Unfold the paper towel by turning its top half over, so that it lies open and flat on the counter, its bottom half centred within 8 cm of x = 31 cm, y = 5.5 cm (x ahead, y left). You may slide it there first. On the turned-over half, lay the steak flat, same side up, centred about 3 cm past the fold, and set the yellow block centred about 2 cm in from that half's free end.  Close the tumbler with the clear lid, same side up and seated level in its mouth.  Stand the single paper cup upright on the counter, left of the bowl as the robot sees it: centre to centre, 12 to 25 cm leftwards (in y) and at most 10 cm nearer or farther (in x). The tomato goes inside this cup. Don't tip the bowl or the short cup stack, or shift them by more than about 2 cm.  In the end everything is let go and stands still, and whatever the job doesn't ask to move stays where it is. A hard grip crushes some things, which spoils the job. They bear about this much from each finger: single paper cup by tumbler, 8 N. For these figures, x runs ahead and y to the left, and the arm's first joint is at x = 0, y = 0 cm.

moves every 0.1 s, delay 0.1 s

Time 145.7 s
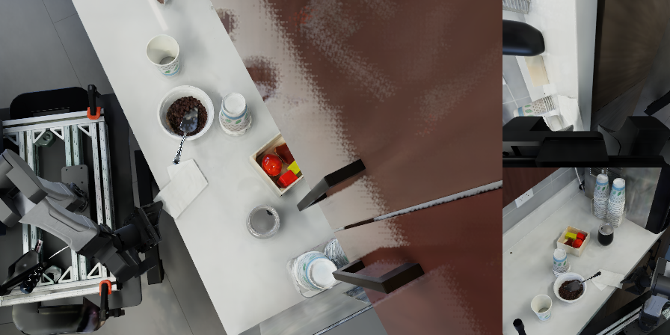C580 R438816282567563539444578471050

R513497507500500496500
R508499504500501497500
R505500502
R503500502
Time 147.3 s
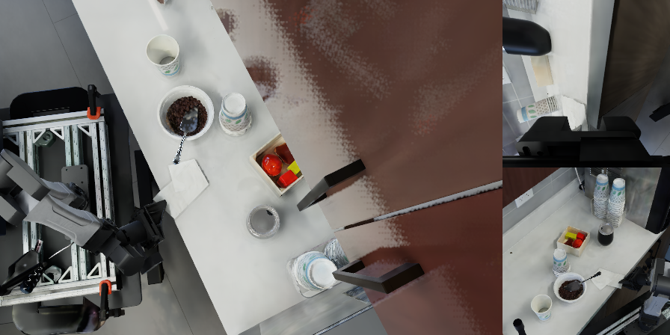C580 R442815283570559540449581472003

R498502499
R498503498
R498503498
R498503499
R498502499
R499502499
R499502499
R499502499
R499502499
R499502499
R499502499
R499502499
R499495500499501502497
R500488501498501503497
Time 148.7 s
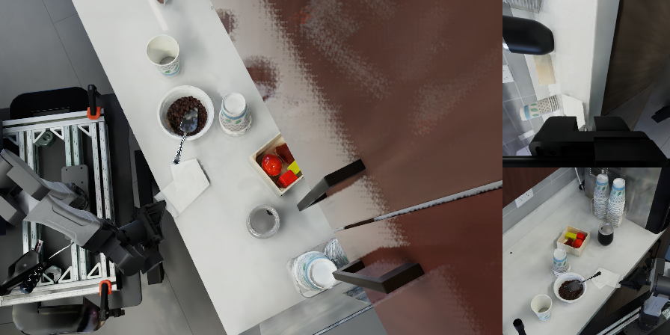C580 R441815283570559540448581472003

R501476502497501505497
R502465502498500505498
R505456502500500504499
R505452503502499503500
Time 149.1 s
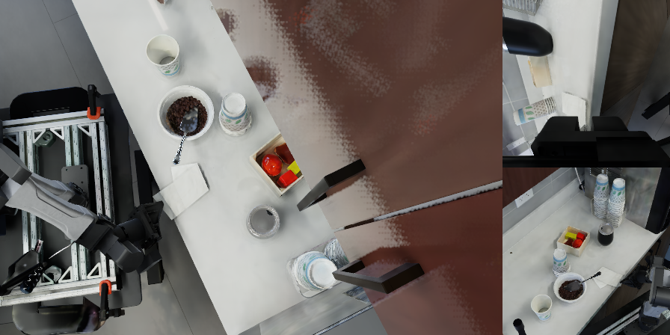C580 R441808281565569532441573465000

R507451507503499505500
R508452510502499507500
R511452513499501512500
R513453514496503517500
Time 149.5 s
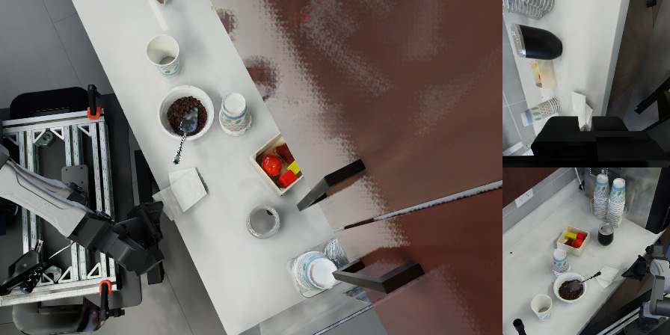C580 R443797281558576529434565462000

R517457516495507520500
R519462516495511523500
R520472515496517525500
R521476515497520526500
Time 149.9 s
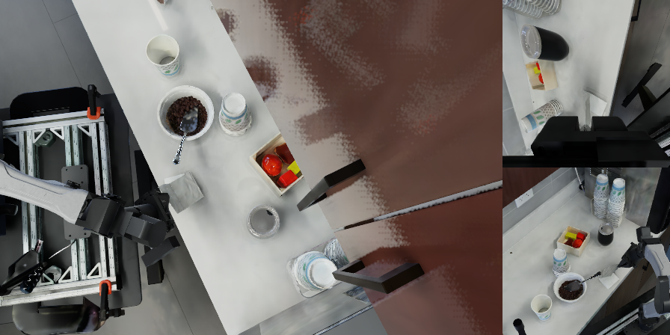C580 R450785285542590515421544457000

R525478514497523524500
R528479514498525522500
R530482515500527519500
R530485517503528516500
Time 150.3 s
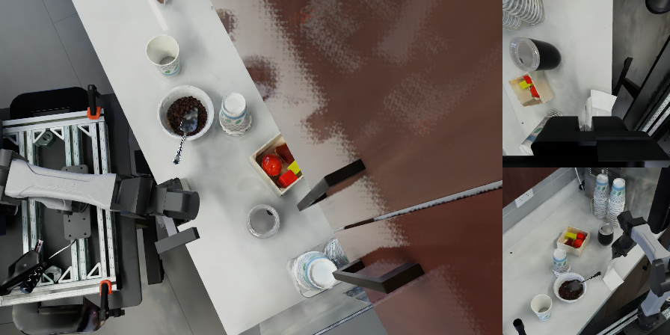C580 R459779288521598500406520471000

R532489518505529512500
R534492520506529509500
R536497518508530505500
R539501517508531502500
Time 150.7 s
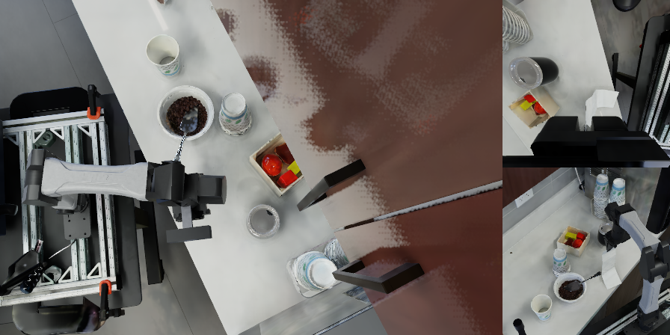C580 R469777290509599492400508496000

R539506510509531500500
R540510505509531499500
R536513497510530498500
R532515490510529498500
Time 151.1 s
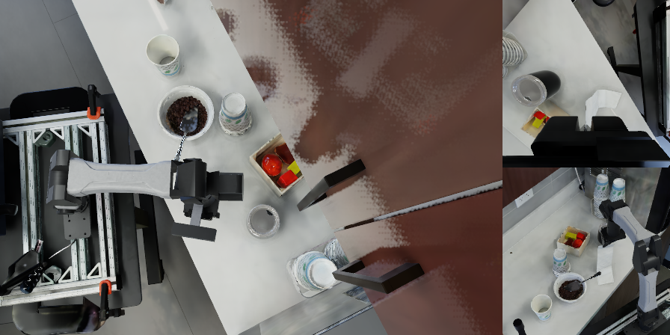C580 R477781289503599490403505524000

R528516484510527498500
R527516480510525498500
R524516481511522497500
R521516483511519497500
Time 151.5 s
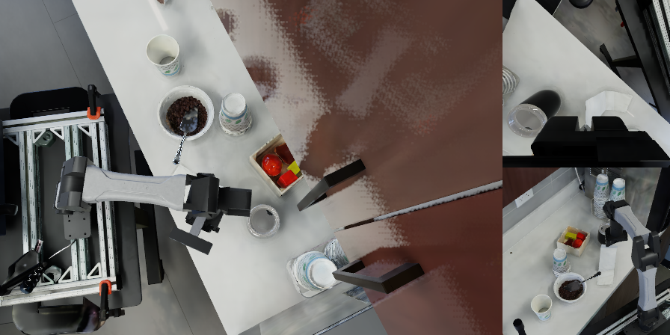C580 R478788280494599490411499546000

R519516484512517496500
R516519485512516497500
R513523487513515499500
R512526489514515499500
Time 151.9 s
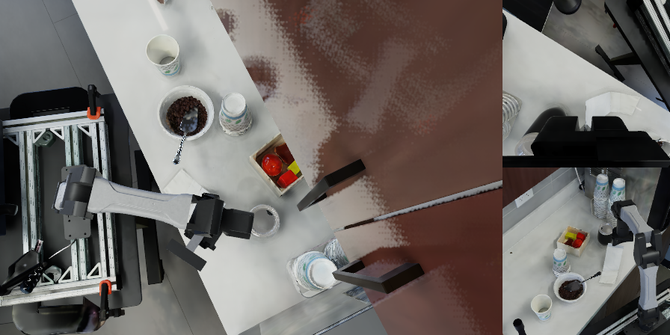C580 R478792271490599492419497559000

R511527491515514499500
R510528493516514499500
R511529495516512499500
R512531498516511499500
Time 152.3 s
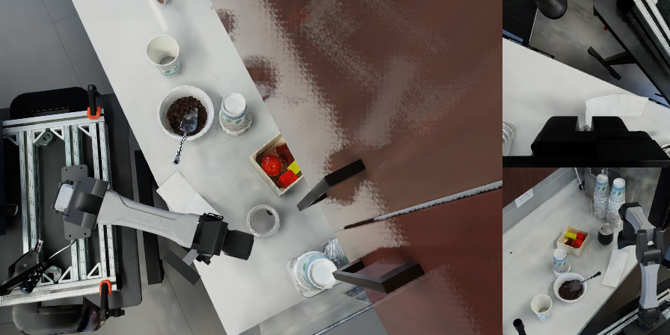C580 R475799264482598498427488567000

R514532503517510498500
R515532506517509498500
R517523508515507496500
R519513510512506494500
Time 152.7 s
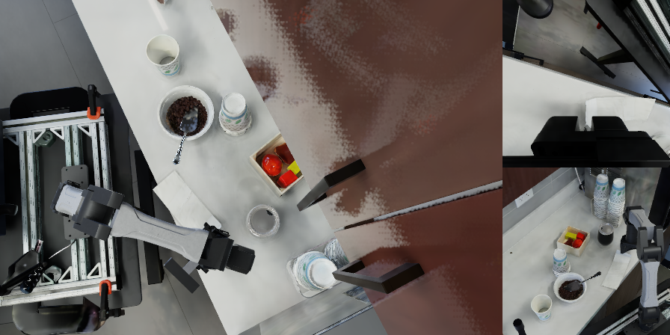C580 R474809262475597506432479570000

R520505511511505492500
R520502511510505491500
R520502510510505491500
R520502510509505491500
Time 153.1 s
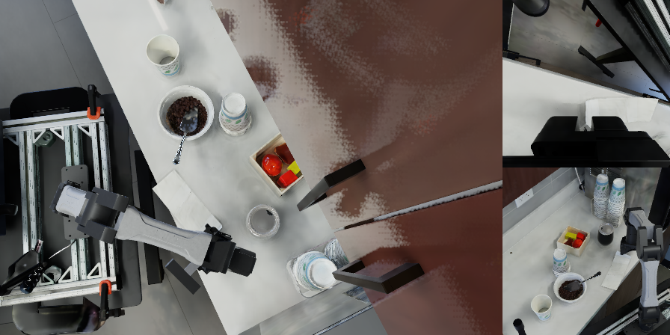C580 R474809262476597507432478570000

R517502509509505493500
R513502508508504495500
R508501508507503497500
R506499507505502497500
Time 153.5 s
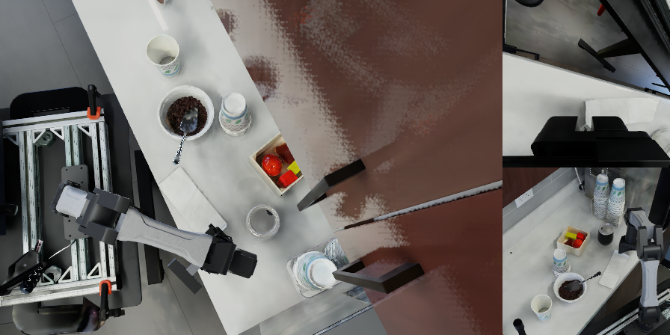C580 R477811263481597513434478572000

R503497505503501498500
R501497503
R499498501
R498498500
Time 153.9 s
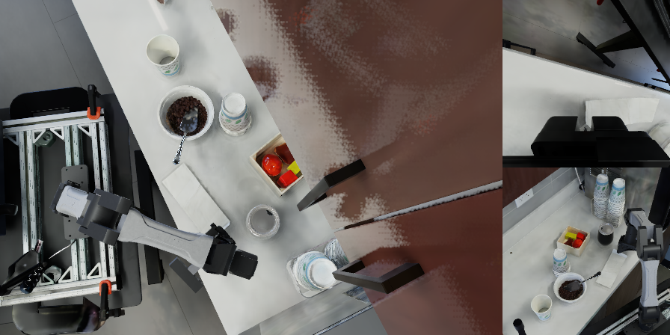C580 R479810265483597516434477572000

R498499500
R498499500
R498499500
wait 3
R500498499
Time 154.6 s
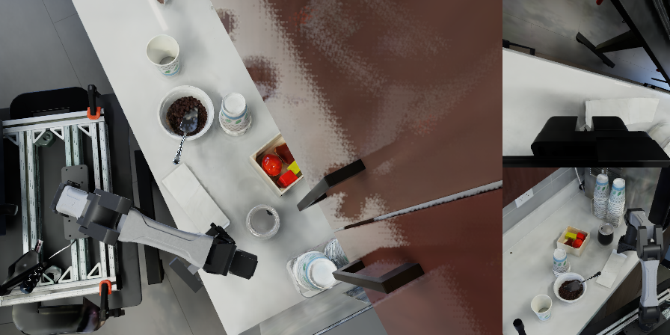C580 R478811265483597516434476572000

R500498499
R500498499
R501498499
R501498499
R501498499499499500540
R501498499499499499540
R501487500499499498540
R501477500499500496535
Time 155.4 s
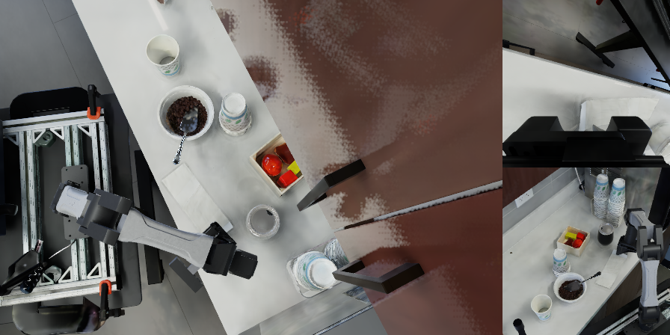C580 R478811265483597516434476572047

R500458502499497493518
R500441503499495490510
R497436511499478486500
R494440519499461483500
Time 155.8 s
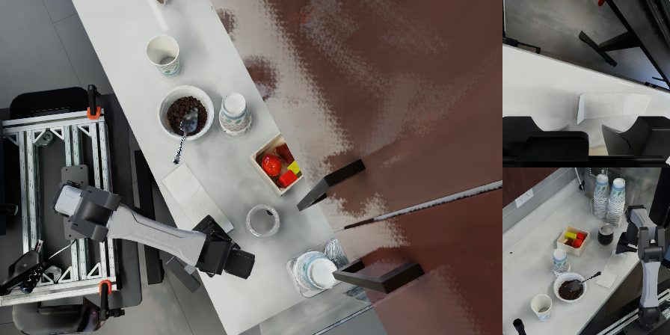C580 R480797265493599512427487567063

R489451527498443482500
R487460534497431482500
R490465538496423480500
R492466539495420479500
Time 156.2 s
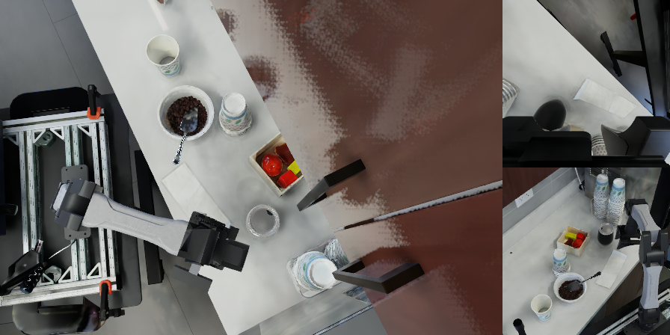C580 R478787272502600509402500522063

R501470538494419477500
R509473538494419475500
R520481538492419474500
R529488538491420473500
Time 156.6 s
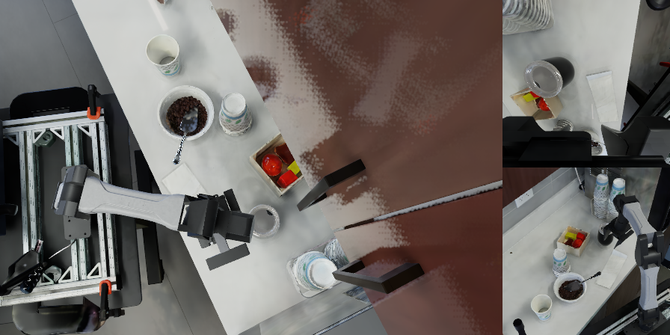C580 R481778285518598510423521440063

R541500539489421473500
R551513540487421474500
R558524540486422475500
R561528540485422475500
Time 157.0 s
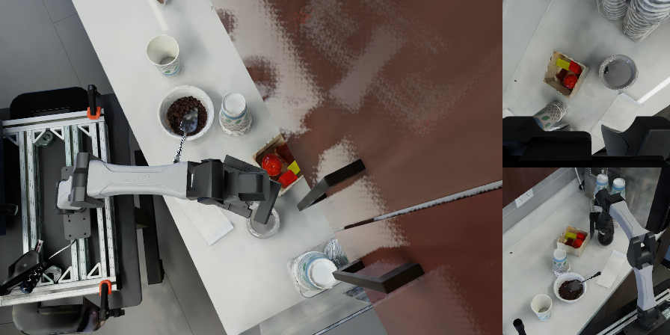C580 R495779299532593518492522403063

R558527536486429476500
R554525532487436477500
R541528522491454484500
R532533515495470490500
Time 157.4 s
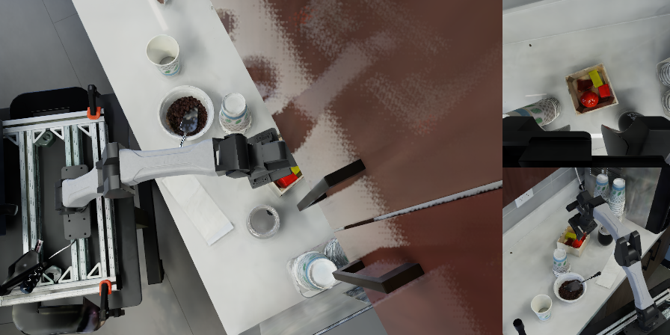C580 R508785308537589527545508411063

R520527508498482496500
R514519506499489498500
R509511506500492498500
R506507507501494498500
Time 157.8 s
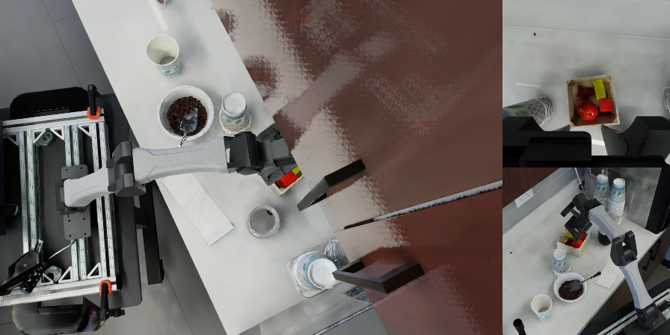C580 R511790308536589528555504416063

R505506507501495499500
R504507507501496500500
R503507506501496500500
R502507505501497501500
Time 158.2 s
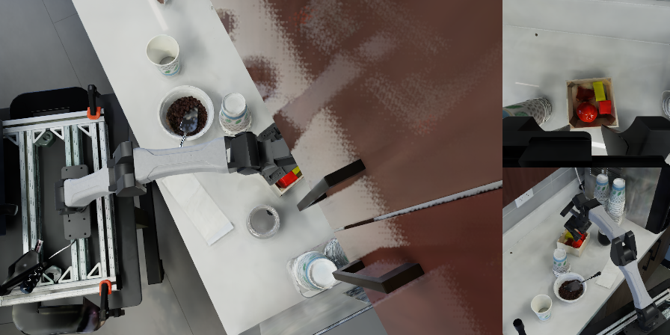C580 R512791309536588530557504418063

R500506504
R500503503
hold
hold
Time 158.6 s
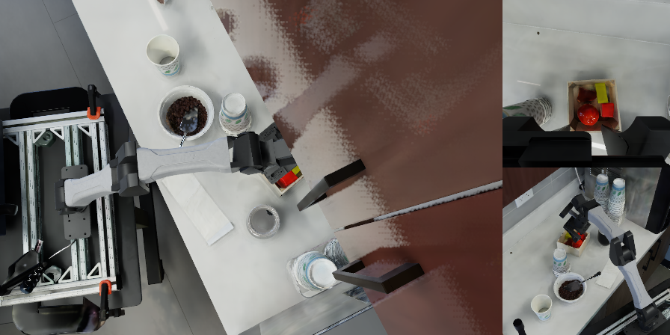C580 R513792310535588531559505419063

hold
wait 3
R503507502498501499500
R506514505496502498500
R509522505495502498500
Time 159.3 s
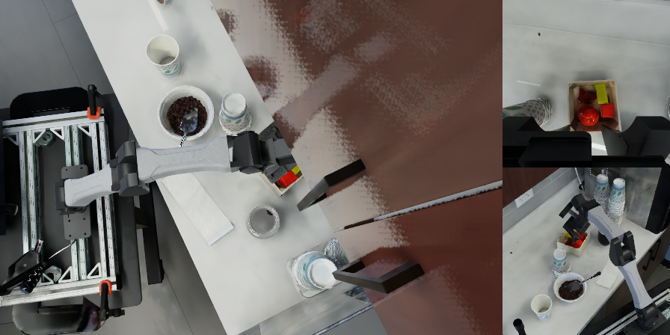C580 R513792311536588531559504420063

R509530504494503498500
R507531498495504500500
R506531493495505502500
R505521491496505501500
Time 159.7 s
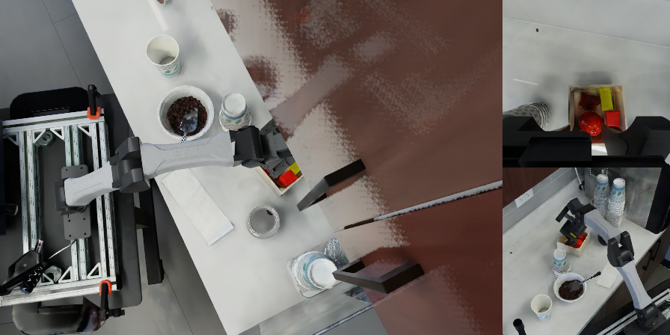C580 R515799313536589529561502420063

R504514492497505500500
R503506493498505499500
R502505493498505500500
R501504493498505500500
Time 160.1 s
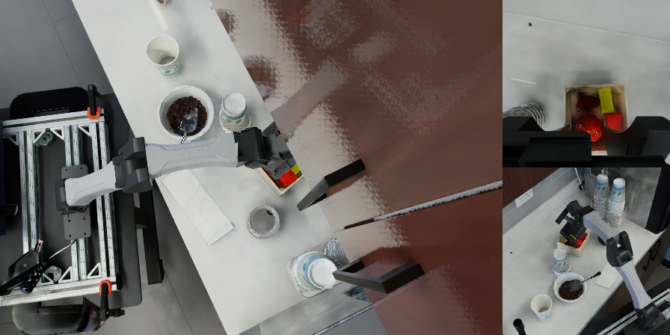C580 R515801313536589528560501420063

R501504493498504500500
R500504494499504500500
R500502496
R500499497
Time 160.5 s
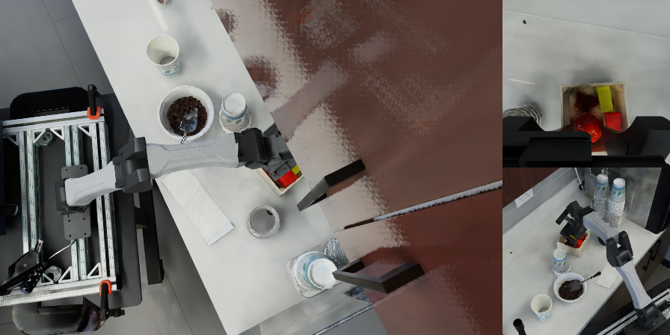C580 R515804312535590526558501418063

R502495499
R501495500
R500495500
R500495500
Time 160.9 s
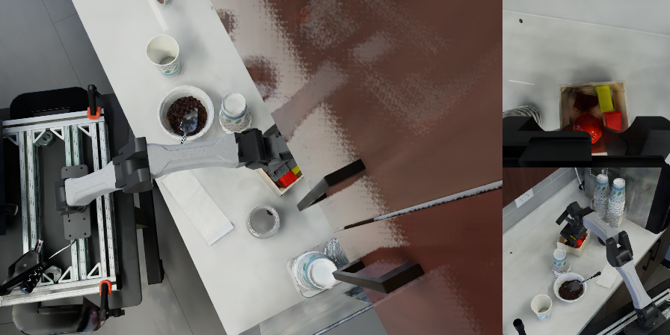C580 R515804312536590525557500418063

R500496500
R500496500
R500496500
R500496500
R500496500
R500496500
R500496500
R500496500
R500496500
R500496500
R500496500
R500497500
R500497500
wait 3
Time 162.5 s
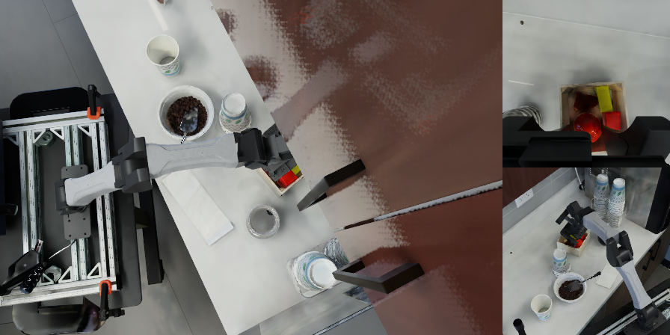C580 R515803312537590525557500418063

hold
R499503500499499501500
R498507500499499502500
R498510500499499503500
R498514499499499504500
R498517499499499504500
R497522500499499505500
R497523500499499505500
R497523499499499505500
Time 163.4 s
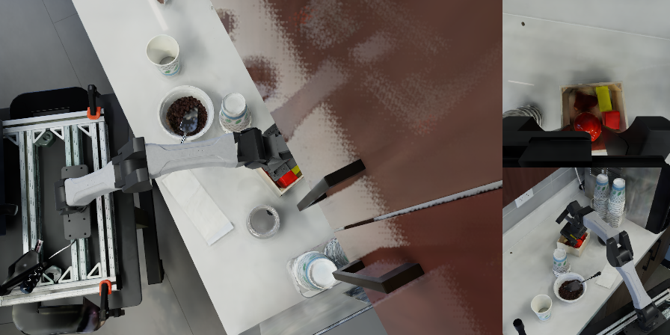C580 R516802312537589525557500418063

R497523499499499505500
R497523499499499505500
R497523499499499505500
R497523499498499505500
R497523499498499505500
R497520499499499504500
R498511500
R499502500
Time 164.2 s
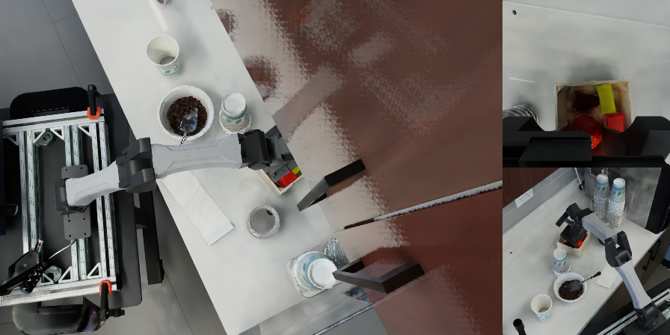C580 R515808312533591524557501418063

hold
hold
R499500501500500501495
R499500500500500501495
R499500500500500500490
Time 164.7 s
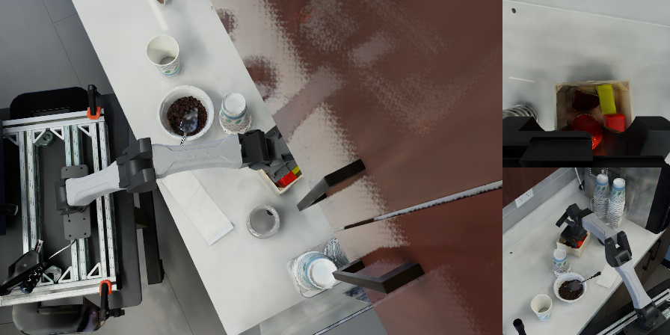C580 R515808312533591524558501418059

R500499501500500500490
R500500501500500500490
R500500501500500500490
R500500500500500500490
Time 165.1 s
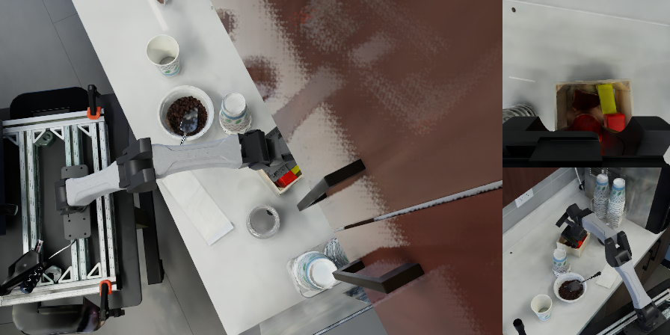C580 R515808312533591524558501418054

R501499500500500500495
R500500500500500500495
R501499500500500500495
R501499500500500500505
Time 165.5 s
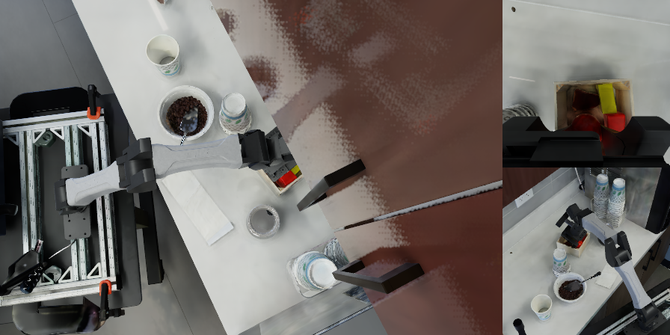C580 R515808312533591524558501418054

hold
hold
hold
R503491501501500497500
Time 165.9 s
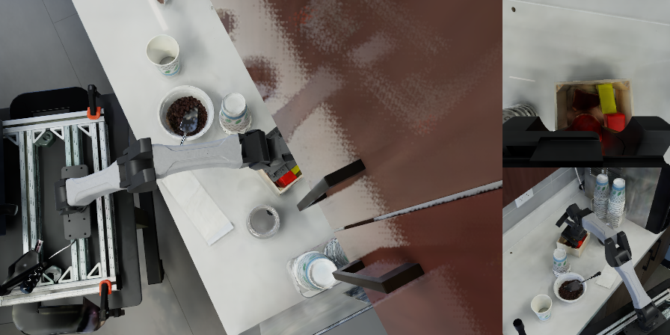C580 R515808312533591524558501418054

R506482501501500494500
R508469502501500491500
R509456502502500488500
R509440502502500485500
R510425501503500482500
R505417505503499481500
R500418508504499481500
R484424519504497485500
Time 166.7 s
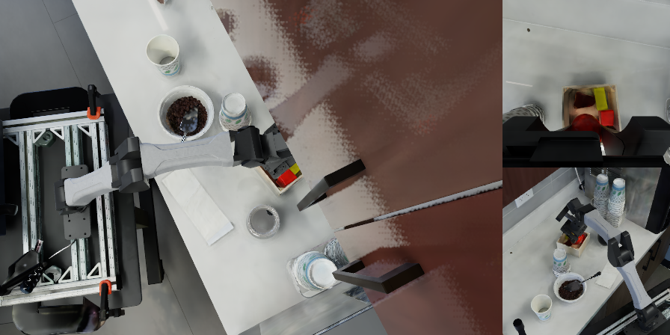C580 R516792312543586526557496418054

R470431530504495489500
R457436544504493492500
R449437551505493493500
R441439551505494495500
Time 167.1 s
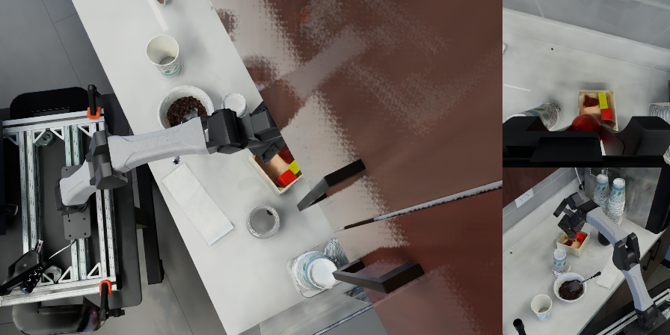C580 R507774323548581532564493423054

R438439547505496496500
R436444545505496498500
R434451543504497500500
R430462543501496503500
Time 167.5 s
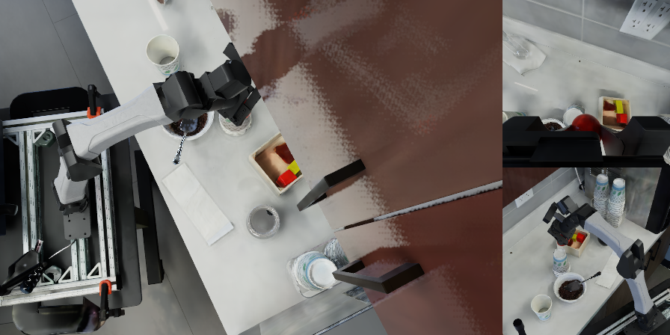C580 R489759341547578541571493430054

R428468544500496504500
R426480543498496505500
R425489540497497506500
R427504536495497508500
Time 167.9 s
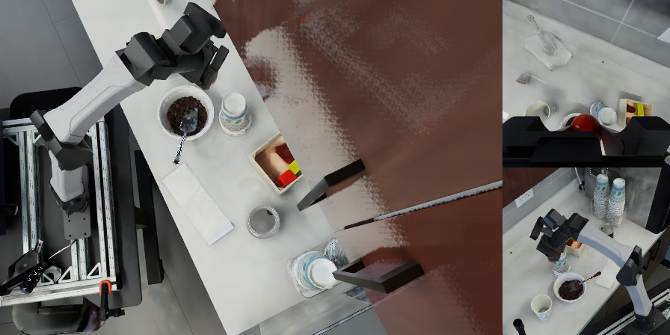C580 R468756359537583542579496439054

R431517533493498509500
R436526529491498510500
R440531527490499511500
R457532524492500509500
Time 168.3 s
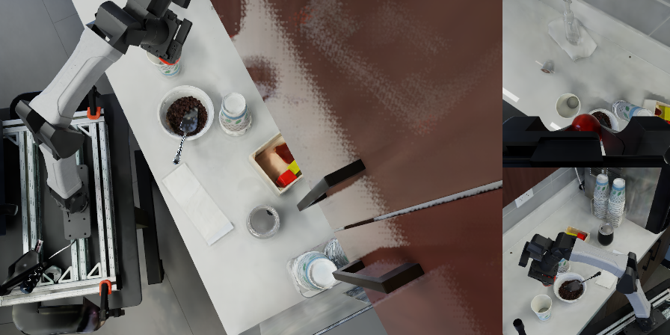C580 R446761373525588539585499448054

R471536522492502508500
R490535519494504506500
R502530518496505503500
R506517512499505501500
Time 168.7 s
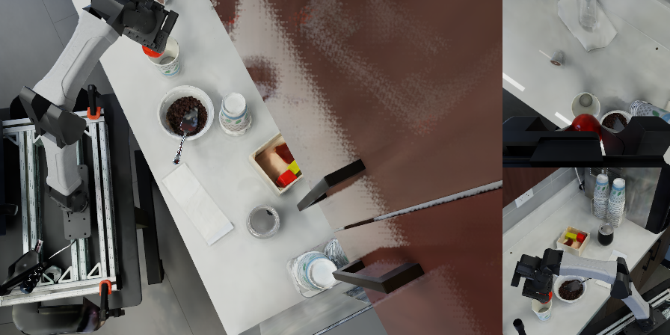C580 R440774380517594531586501449054

R504503509502504499500
R502493506504503498500
R502491506504503497500
R502491506504503497500
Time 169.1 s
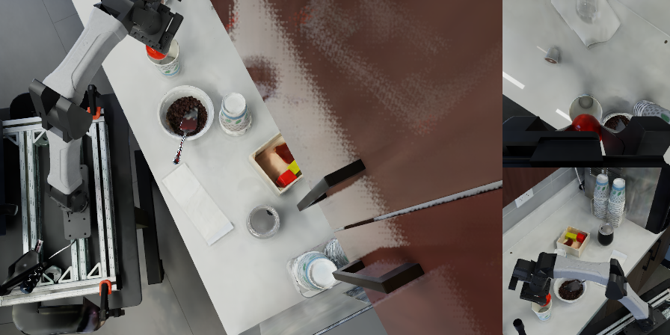C580 R440777381516594529585501448054

R502491505504503497500
R502492505504502498500
R501493505504501498500
R500493504503500498500
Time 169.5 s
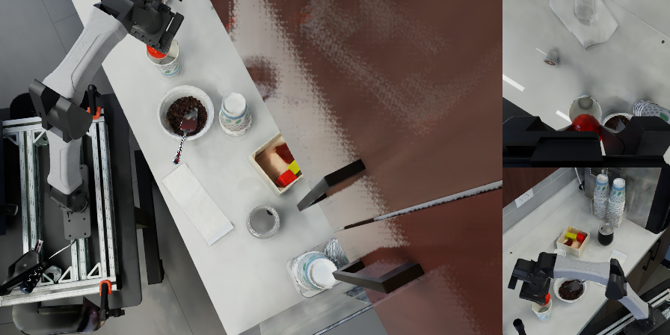C580 R441776382518594530584501446054

R500494502
R499494500
R499495499
R499495498
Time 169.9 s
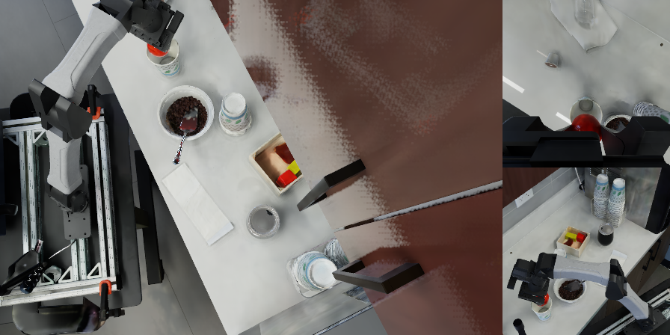C580 R441776382519593531584501446054

R499496498
R500498498
hold
R500503499
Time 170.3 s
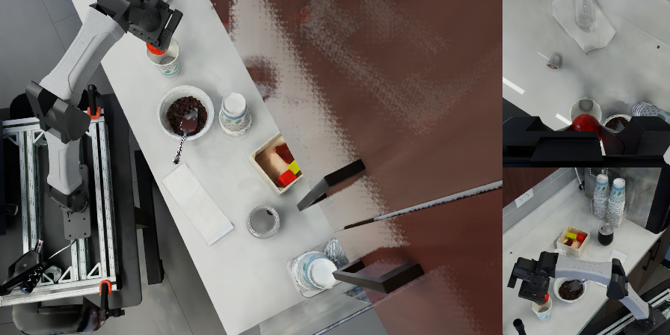C580 R441774382520592533584501446054

R500503499
R500503499
R500503499
R500503499
R500503499
R500503499
R500503499
R500503499
R500505500
R501508501
R501509501
R501512502
R502513504
R503512505
